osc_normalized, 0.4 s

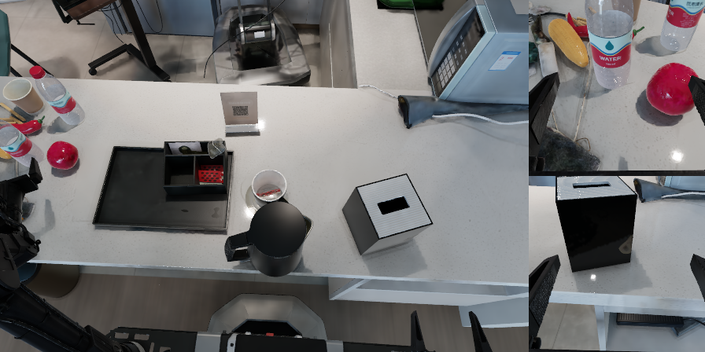R 121 -323 163, 100 5 -4, 5 -100 2, 101. L 389 639 149, 85 46 -24, 47 -88 -4, 100. Camera 67 18 855, 44 2 -90, 6 -100 0

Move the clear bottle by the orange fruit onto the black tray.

[0.000, 0.000, 0.000, 0.000, 0.000, 0.000, -1.00, 0.120, 0.094, -0.067, -0.015, -0.042, 0.118, -1.00]
